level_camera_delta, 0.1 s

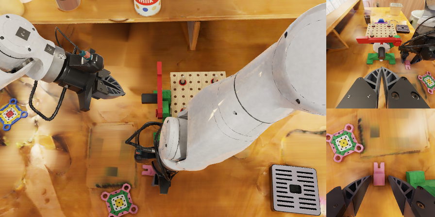R -8 765 177, -25 97 2, 8 0 100, 45. L -103 626 327, 69 72 1, 2 -1 -100, 6. Camera 784, 0 91 42, 100 0 0

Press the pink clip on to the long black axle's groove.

R499501498500500499501 L500500500500500500499
